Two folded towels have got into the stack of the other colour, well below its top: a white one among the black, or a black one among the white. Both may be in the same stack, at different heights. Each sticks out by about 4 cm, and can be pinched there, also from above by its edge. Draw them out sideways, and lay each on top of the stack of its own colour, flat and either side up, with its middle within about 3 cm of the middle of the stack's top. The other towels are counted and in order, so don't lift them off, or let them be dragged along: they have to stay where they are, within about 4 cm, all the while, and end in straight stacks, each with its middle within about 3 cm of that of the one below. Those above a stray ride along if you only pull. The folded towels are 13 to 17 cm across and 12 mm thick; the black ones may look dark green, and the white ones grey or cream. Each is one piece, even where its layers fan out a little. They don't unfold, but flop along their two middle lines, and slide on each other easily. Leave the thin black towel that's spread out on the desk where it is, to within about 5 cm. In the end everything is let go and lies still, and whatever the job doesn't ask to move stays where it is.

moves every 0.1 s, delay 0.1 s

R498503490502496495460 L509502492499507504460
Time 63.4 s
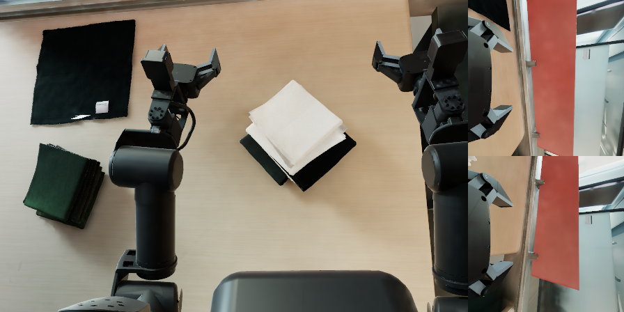C575 R564677354485528595599500516107e578674218 L455675358515525596599500484107e438675222

R496506481503492490460 L519504485498515508460
R494511474503491487461e537492475 L522506481497518510467
R493510474504491487481e538489476 L522506481497518510487e463488498
R493511474503490487493 L522506481497518509500e464487500
R493511474503490487500 L522506480497518509500
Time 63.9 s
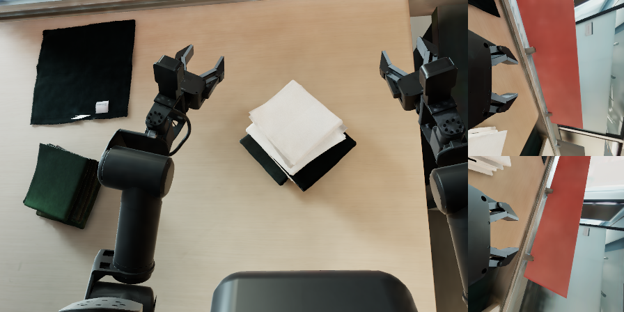C575 R562679345478525594594480528061e590671210 L464677351536532588590511459067e426672221

R494509474503491487500 L523505481497518509500
R493511473503491488500 L522504481498518510500
R493510474503490488500 L522504482498517510500
R494511474503490488500 L523505482498517510500
R493510475504490488500 L522505482498518509500
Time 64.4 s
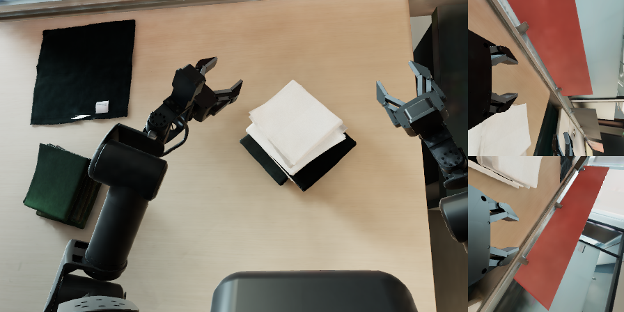C575 R560682333468524591581458540060e601665200 L476680340556544571570522432067e413665224

R492511474503491487500 L522504481498518509500
R493511474503491487500 L521504482498518510500
R492509474503490488500 L522504481498518510500
R492511475503491488500 L521504482498518509500
R491510476503491488500 L522504482498518509500
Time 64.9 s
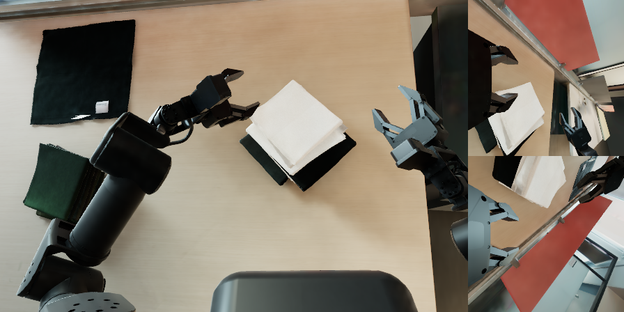C575 R557686321459526587562438548060e610657195 L487683330567557548540527412067e406658232

R489511476503490488500 L521505483498517510500
R490510476504490488500 L521504482498518510500
R489510476504491488500 L521505482498518509500
R488510476503491488500 L521504483498517509500
R487510477503490488500 L521505482497517509500
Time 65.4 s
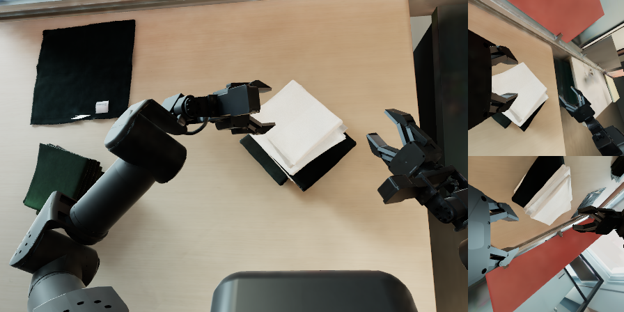C575 R552691310451530582538423551060e617650192 L498685320568570523505527404067e406653243

R487510477503490488500 L522504483498518509500
R487510477503491488500 L522504483498518509500
R486510477504491488500 L522504482498518509500
R486510478504491488500 L522504483498518509500
R486510478503491489500 L522504483498518509500
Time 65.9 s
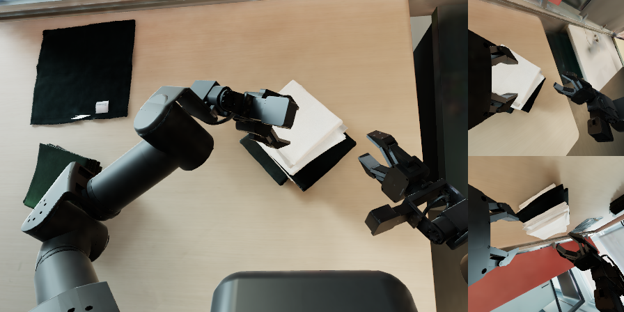C575 R545696298446537575508413548060e622645192 L510688309558582496467519407067e413650256

R485510478503490489500 L522504483498518509500
R485511478503490488500 L521505482498518509500
R491507487501495493500 L513503490499510506500
R492505489501496494500 L511502492499509505500
R492505488503494492500 L511503490499511506500
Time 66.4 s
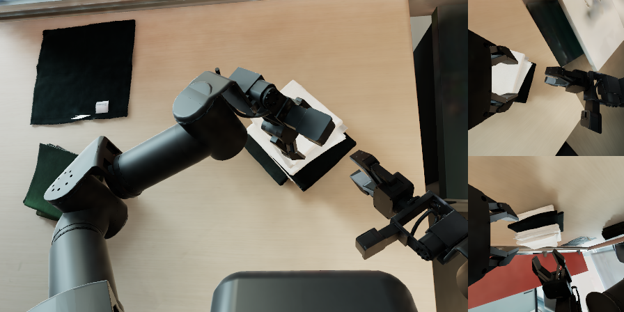C575 R540700291443543570488411544060e623643193 L518690301545587482445511417067e422648265

R490505486502494493500 L514503489499511505500
R494503492501497497500 L508502495499506503500
R495502494501497497500 L506502496500505503500
R496503494501497496500 L506502495500506503500
R495503493501497497500 L507501494499506503500
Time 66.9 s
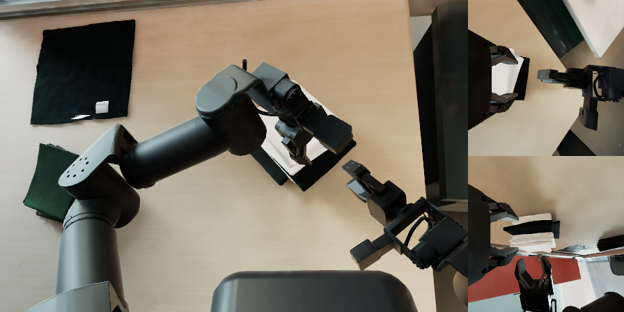C575 R537702286442546567476412540060e624643193 L522691297535590474433505426067e428646270

R496502494501497497500 L505501496499505503500
R496502494501497497500 L505501496500505502500
R496501495501497497500 L505502496500504502500e506490509
R496502495501498497500 L505502496499504503500e506489510
R497501497 L502501499500503502500
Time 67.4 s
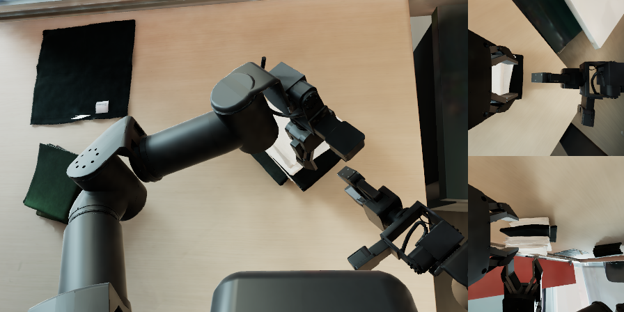C575 R535703284442549566469413537060e624643193 L525692294529591470426501432067e432644273

R498500498 L501500499
hold
hold
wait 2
R495511508502500502484 L501515501503502503500
R491519515504500504484 L503528501506503506500
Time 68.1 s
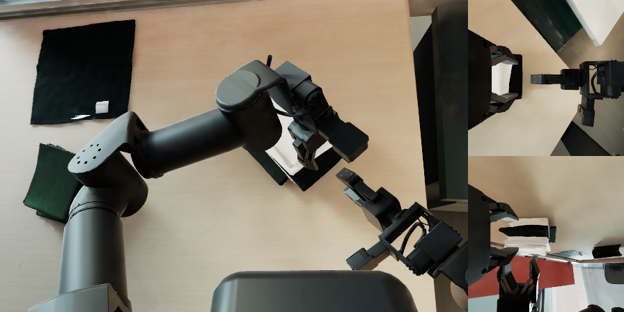C575 R534704284442548566469412536058e623644193 L525693294527592471425501434067e433643274

R493519516504500503489 L504527499505503506500
R494513515503500502500 L502522500504503504500
R493510513503500502500 L501519502504503503500
R493508512 L501517501503502503500
R495507509501500501500 L501514500503501502500
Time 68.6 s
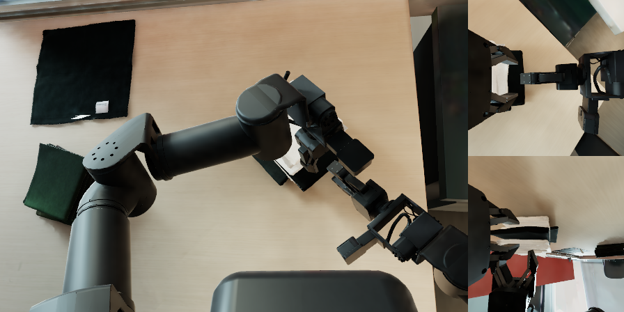C575 R531711290440541568473409531045e617652195 L526704295519596477422501437067e437644275

R497504507 L501509500
R497503506 L500507500e502498502
R496501506 L500507501e502498502
R495501506 L498506502
R495501506 L498506502
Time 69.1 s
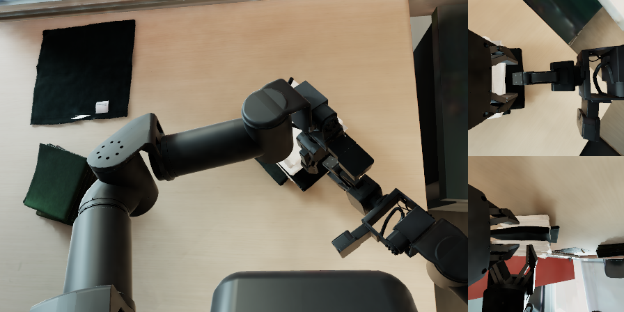C575 R529712293439540569474408530045e614655197 L526709295518596479422501438067e438644275

R495501507 L499507502
R496501506 L499506501
R498500503501500500460 L500503500
R500500501501500500460 L500501499
R500500501500500500467
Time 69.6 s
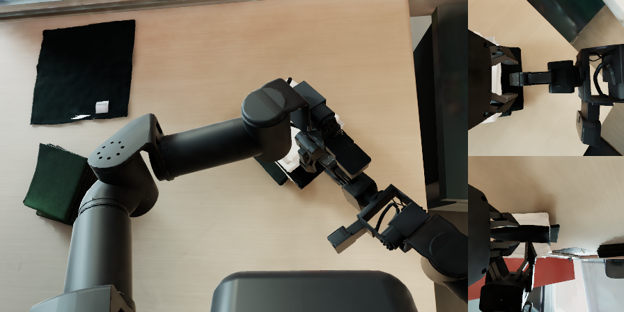C575 R527713295439540569474408530023e612657199 L526711296517596480422501438067e438644275

R500501500500500500487
hold
hold
hold
hold
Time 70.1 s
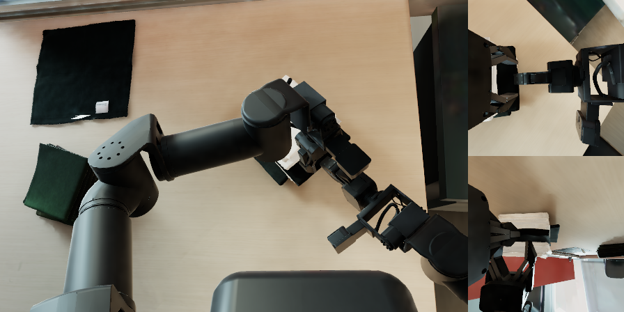C575 R527713295439540569474408530000e612657199 L526711296517596479422501438067e438644275

hold
hold
hold
hold
hold
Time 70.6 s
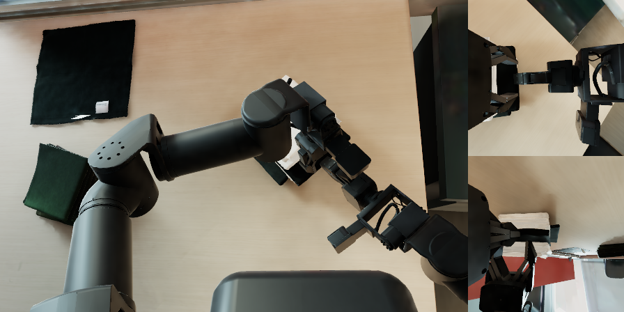C575 R527713295439540569474408530000e612657199 L526711296517596479422501438067e438644275

hold
R502501499504500504529 L500501500
R503503498508500508529 L500502501
R503508496504500504522 L499502501
R501508496500500501506 L499502501
R497503501 L500502501
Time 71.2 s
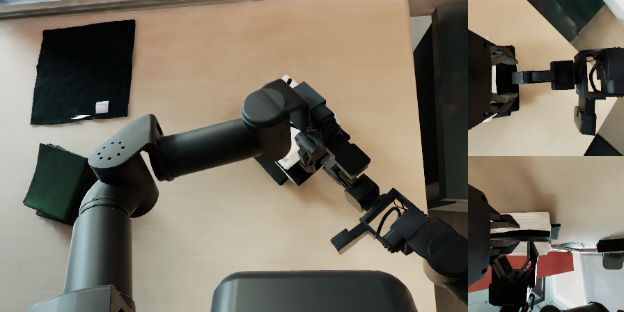C575 R527714295437530572480405523028e611658198 L526711296518596479422501438067e438645275

R496502504 L499503501
R495500505 L500502501
R495500505
R495500505
R495500506
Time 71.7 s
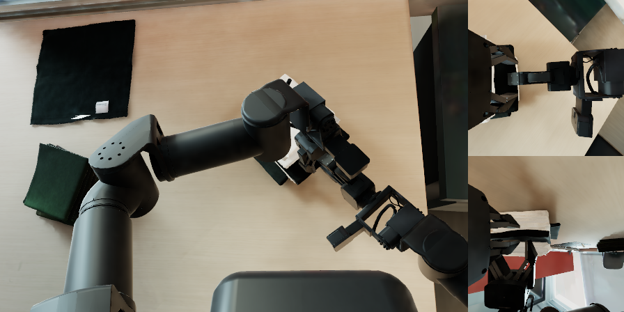C575 R525714297437530571481405523028e610659199 L525712296517596479422501438067e438645275

R497500504
hold
hold
hold
hold
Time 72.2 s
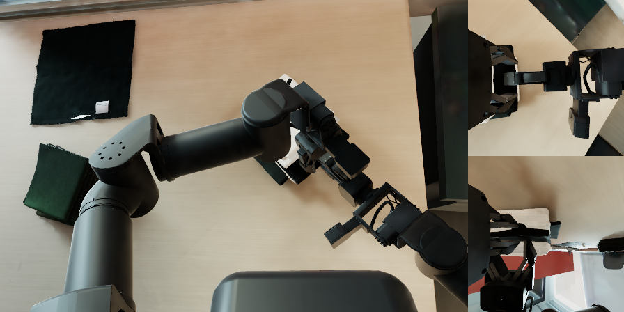C575 R524714298437530571481405523028e609660200 L525712297517596479422501438067e438645275

hold
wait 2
R500503499 L499501501
R500506499 L498502502
R500506500 L498502501
R499503501 L498503501
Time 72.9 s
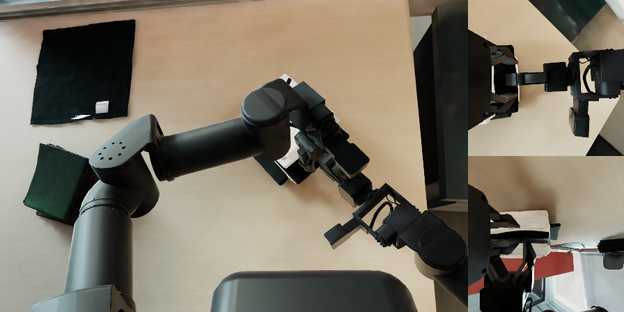C575 R524716298437530571481405523028e608661200 L525712297518596480422501438067e438645275

R499500502 L497504502
R497499503 L497503502
R496500505 L498501501
R497500503
hold
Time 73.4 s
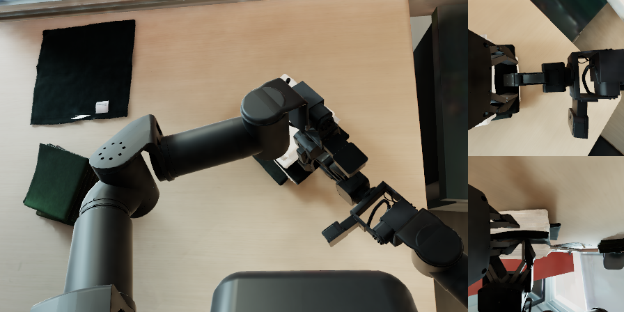C575 R523716299437530571481405523028e607661201 L525713298518596480422501438067e438645274

hold
hold
hold
hold
hold
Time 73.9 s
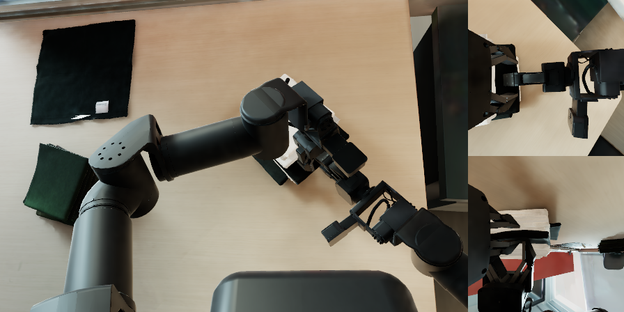C575 R523716299437530571481405523028e607662201 L525713298518596480422501438067e438645274

hold
hold
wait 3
R500500500500500499472
R500500500500500499472
R501500500500500500482
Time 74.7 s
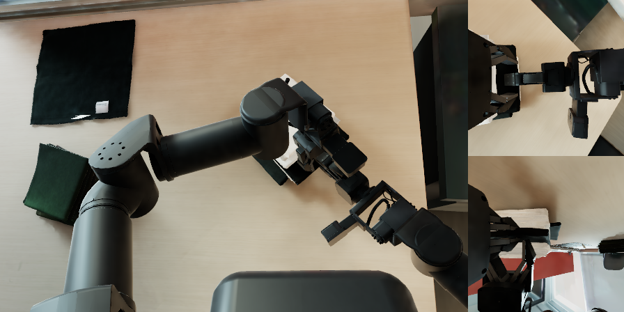C575 R523716299437530571480405523016e607662201 L525713298518596480422501438067e438645274

R501501500500500500488
R501501500500500500489
R501501500500500499489
hold
hold
hold
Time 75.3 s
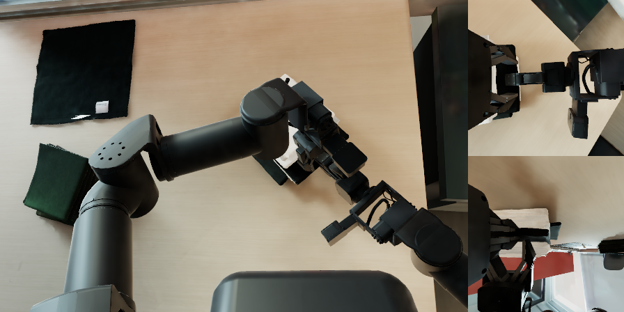C575 R523716299437530571480405523012e608661201 L525713298518596479422501438067e438645274

hold
R506499493 L500499500
R511498487 L500497500
R510499489 L500497500
R508499491
R508499492
R507499492
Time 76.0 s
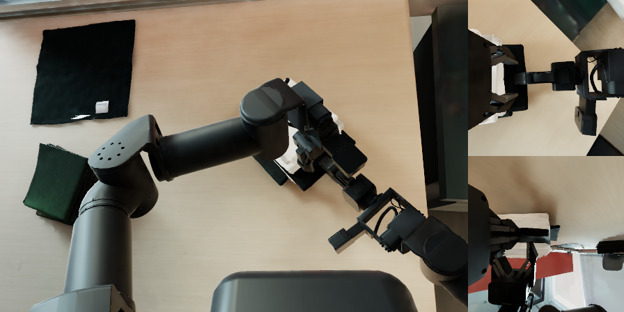C575 R527715294437530571479405522012e611658198 L524713297517596479422501438067e438645274

R506499494
R506499494
R506499494
R505499495
R504499495
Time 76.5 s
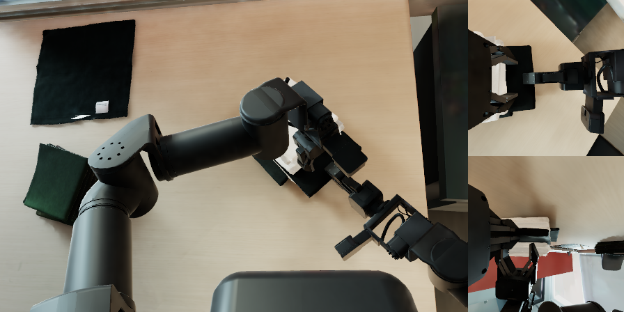C575 R530716292437531571479405523011e613656197 L525713297517596479422501438067e438645274

R503499498
R501498499
R500498501
hold
hold
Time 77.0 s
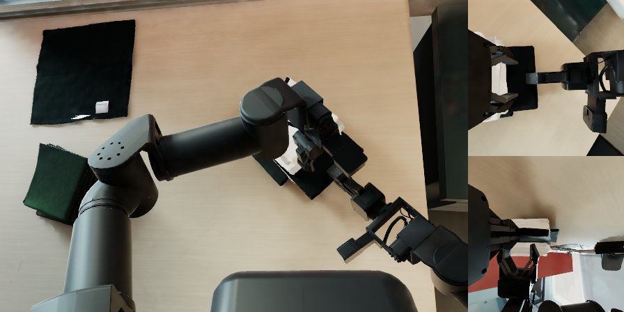C575 R531716290437531571479405523011e614655196 L524713297517596479422501438067e438645274

hold
hold
hold
hold
hold
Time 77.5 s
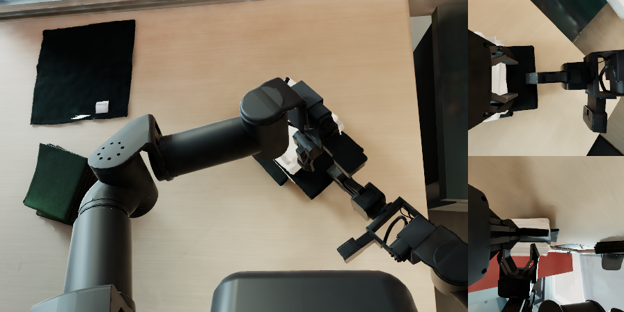C575 R531715291437531571479405523011e614655196 L524713297517596479422501438067e438645275

hold
hold
hold
hold
hold
R510499488
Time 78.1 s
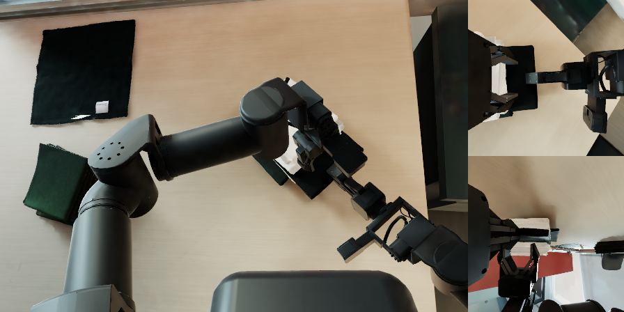C575 R531715291437530571480405523011e615654196 L524713297517596479422501438067e438645275

R520499477
R526502470
R526503470
R521503475
R520502475
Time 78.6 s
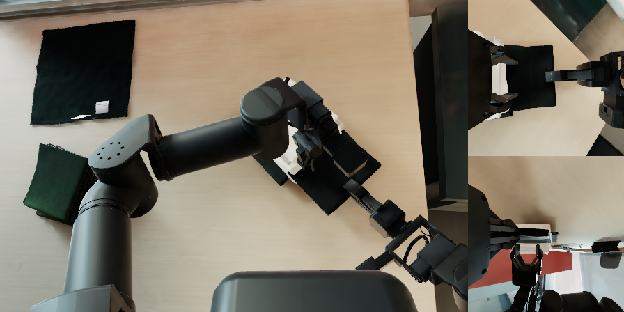C575 R541715280437530572480405522011e621646192 L524713297517596479422501438067e438645275

R522500473
R520502475
R516498479 L501485498500498499500
R515491481 L502470496501495497500
R514491482 L503467497502495496500
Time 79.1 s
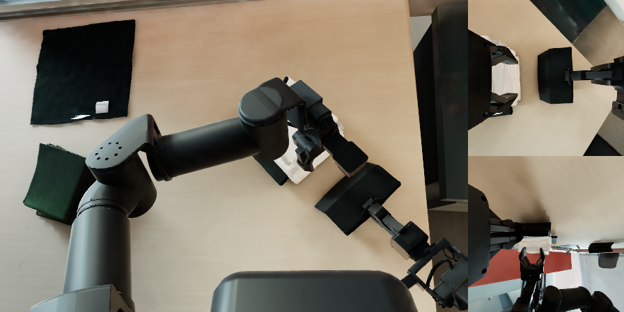C575 R550714269437530572480405522010e627635190 L524709297519596480423501436067e436644274

R504477488499498500491 L497468497508496493500
R495462496 L493465498513496491500
R490453499 L490464496515497490500
R490454497 L491465495515498489500
R489454497499497501491 L487468493515497490488
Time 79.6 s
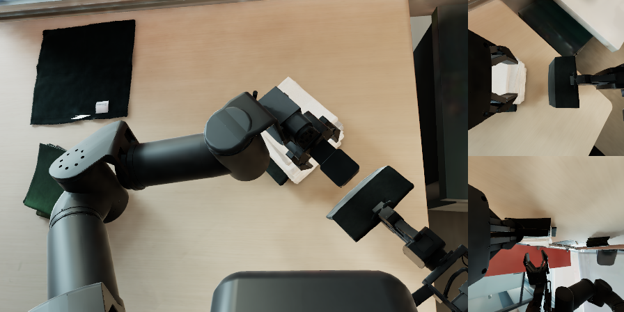C575 R551698267437530572479405522010e635620198 L522691297533594500430525433067e423642271

R488454497499496501491 L485470491515497490488
R480457499499495501491e496459599 L482473487515497490492
R479460500498495499491 L479476486515497490500
R481465515 L479481483513497491500
R479474522501498500491 L478486482511497492500
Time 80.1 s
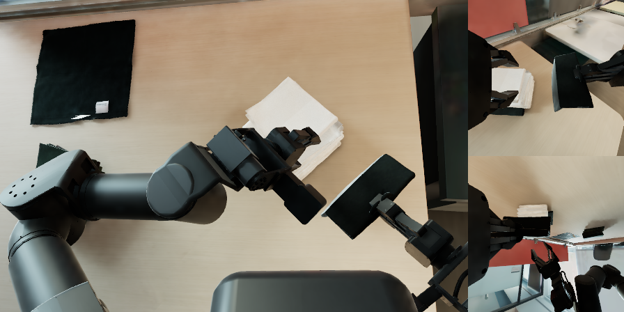C575 R545677269435531569480405524010e638601232 L513676294549582529442556440056e405639259

R483482521 L483491485508498494500
R482488523 L482492485508498494500
R480494527501499501491e504523485 L480489485511498493500
R483496525e501519496 L482492484508499495500
R485498525 L483492484508499495500
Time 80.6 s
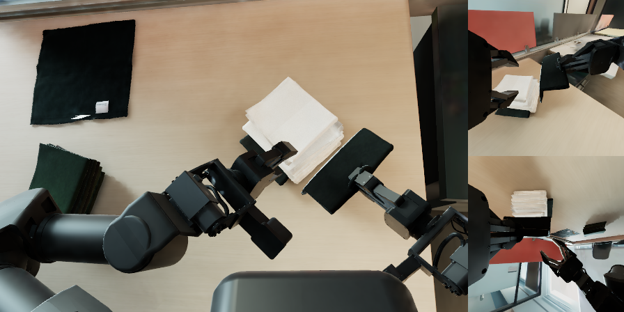C575 R535671283434530569480405522010e637603235 L503669287557567547454574451056e390633242

R482501524500498500491 L482490486510498493500
R480499522501497500491 L482494485507498495500
R489498513 L490498489503499498500
R490499509 L497502494503499497500
R491501511 L499503498504499496500
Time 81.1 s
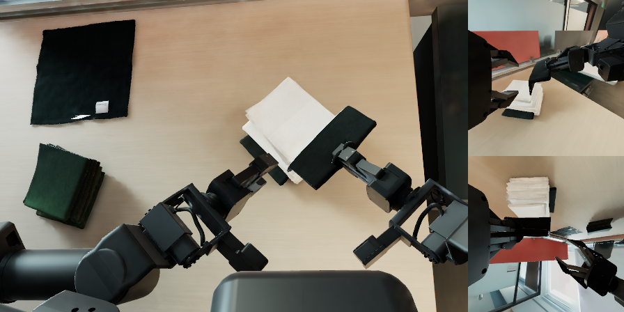C575 R529671291433531568479405522010e633606245 L497664283561555557462584461056e382625230

R490500512 L497507498503499498500
R492500509 L498505499503499499500
R494500507 L499504498502500498500
R494500506 L499504498502500498500
R495500506 L499505498
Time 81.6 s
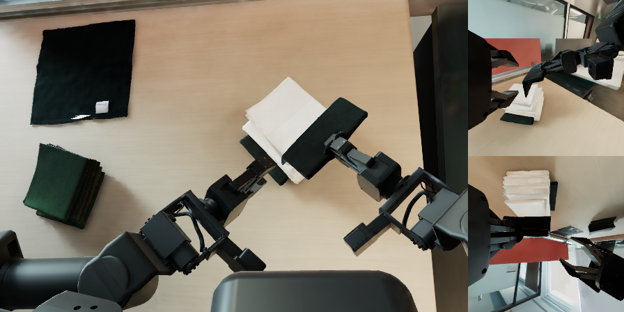C575 R526671296433531568479405522010e630606250 L496665283563548561466588466056e382624228

R495499506 L499504499501499499500
R495500506 L499502500502499498500
R495500503 L500503498
R497500501 L500503498
L500502499
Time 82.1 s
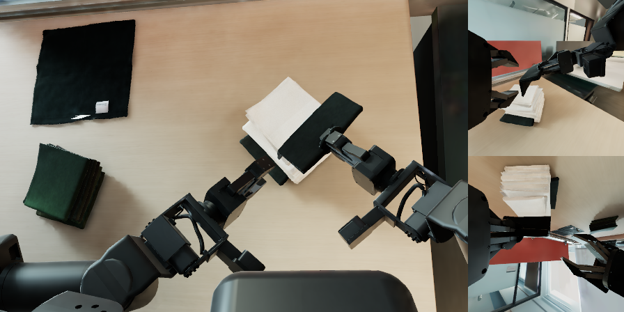C575 R524671299433530568479405522010e628607253 L496666283563545563468589468056e382625227

hold
hold
L506505501499500494484
L512508503498499488485
L514510505497499487490
L515509505496500486500
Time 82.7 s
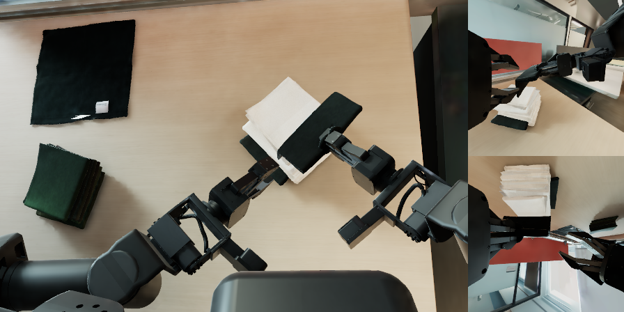C575 R524671299433530567479405522010e628607253 L499668284567539563479592466042e383627228

L514508505497500486500
L513509506497499487500
L516508512498499492500
L517504517
L515501517
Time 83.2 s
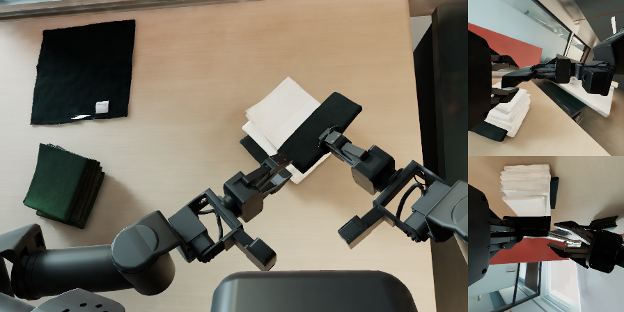C575 R524671299433530567479405522010e628607253 L507673288573528562497592461041e386634231

L509500513
L501501511
L495501510
L493501509
L494501508
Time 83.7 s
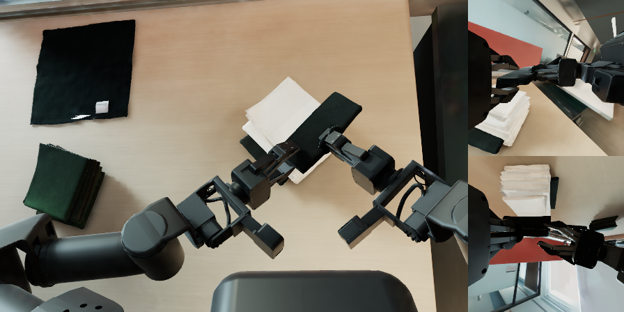C575 R524671299433530567479405522010e628607253 L508673293574528562498592461041e389637234

L495501507
L495501507
L494501507
L495500506
L497500504501500501460
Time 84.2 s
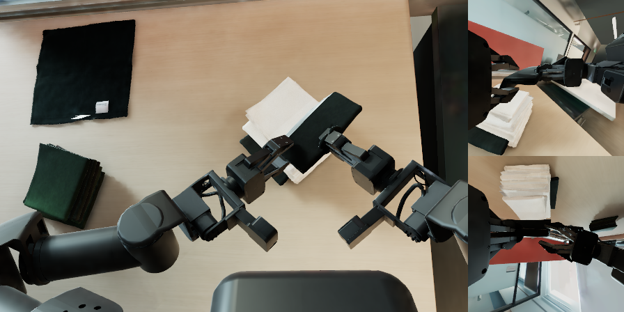C575 R524671299433530567479405522010e628607253 L506674296574528562498592461041e388635234

L499499502500500500460
L500498502501500500472
L501497501501500500478
L501497501501500500479
L501497501501500499479
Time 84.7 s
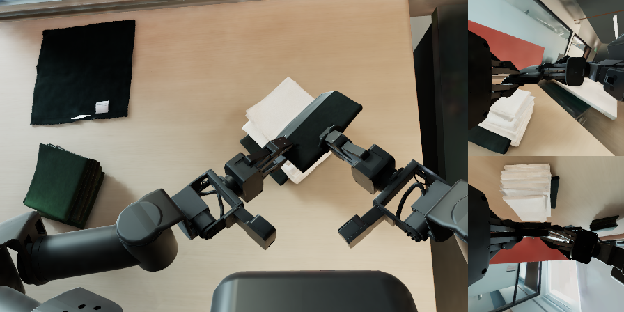C575 R524671299433530568479405521010e628607253 L505675296573529562497592461022e387634234

L501497501
L501498501
L501498501
L501498501
L501498500
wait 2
R501500498499499500540
R502501497499499500540
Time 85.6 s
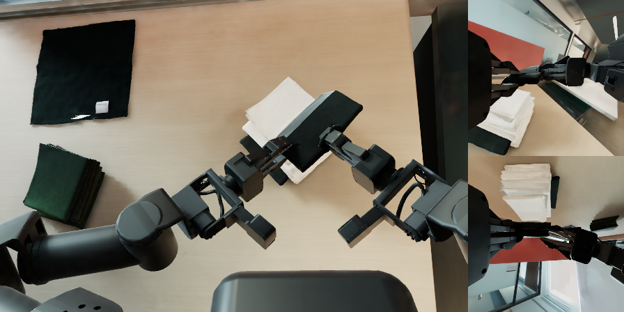C575 R524672298432531567479405522017e629607252 L505674297573528562498592462022e387634234

R509498492501500501538
R516496490502501500518 L498505499498500501485
R513498494501501500507 L498505500499500501490
R517488491 L498503500499500501491
R525478483 L498502500500500501491
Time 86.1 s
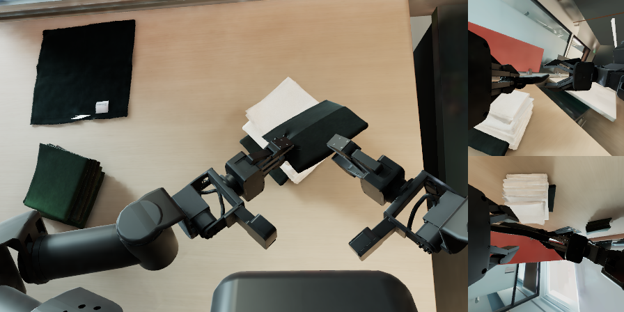C575 R528671293431531566479405522054e632605245 L506674296574527562498592462011e388635234

R520484490
R509492503501503501500
R502497505
R502498503
R502498503
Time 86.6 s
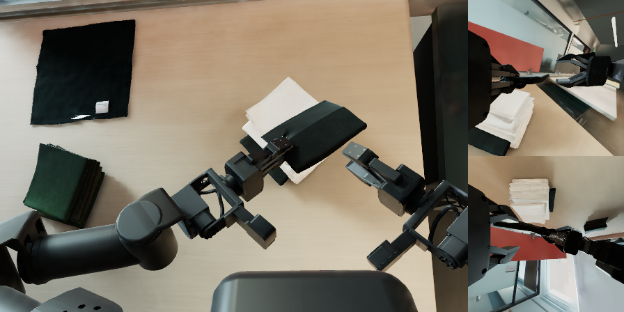C575 R533666289431531566479405522055e638604230 L505674296574528562497592462011e387634234

R502498503
R502499503
R501499502
R501499502
hold
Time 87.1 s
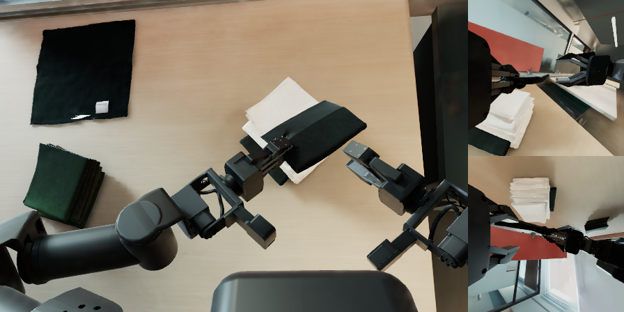C575 R533666289432530566479405522055e638604230 L505674296574528562497592462011e387634234

hold
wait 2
L485501498500498501491
L470502495501496502491
L464505493501496502491
L479504494
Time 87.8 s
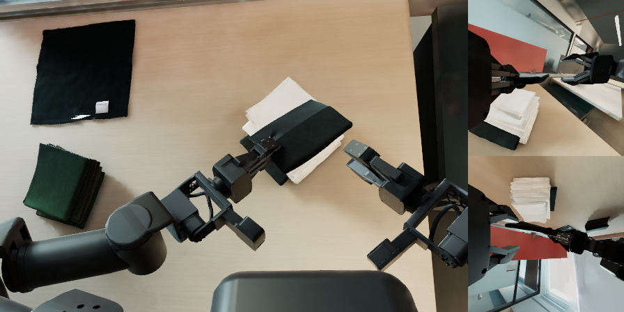C575 R533666289432530567479405522055e638604230 L496675296571527565497593464011e384628230

L477504495500497502491
L470503494501496502491
L464505492501495502491
L478504494
L478504494500498501491
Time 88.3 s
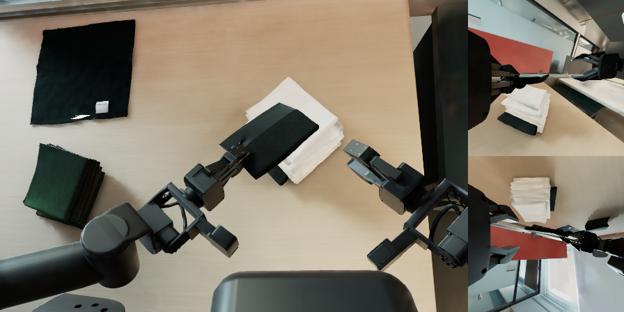C575 R533666289432530567479405522055e638604229 L483676294566528570497594466011e379617223

L470503494501497502491
L461507494501495503491
L476504495500497501491
L476505494500497502491
L470503494502496502491
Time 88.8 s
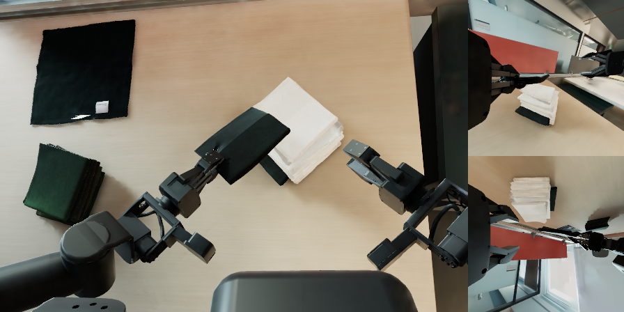C575 R533666289432530567479405522055e638604229 L470677291562527574496595468011e377607218

L463506493501495503491
L477505495500497502491
L476505495500497502491
L470504494501497501491
L461506494501495502491
